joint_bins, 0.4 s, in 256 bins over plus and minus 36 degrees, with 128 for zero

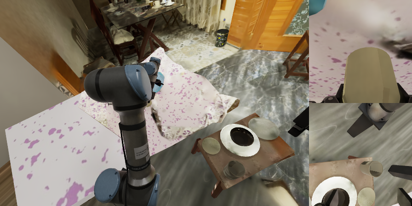R joints -74 -87 -92 -110 105 150, 384 -262 352, -37 16 -91, -61 70 37, 87. L joints -71 -127 -81 -90 112 35, 552 464 86, -54 22 -82, -37 -93 0, 73. Camera 70 2 785, 51 41 -75, 41 -89 -20

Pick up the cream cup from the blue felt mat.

128 128 128 128 128 128 255 128 124 132 113 118 144 98
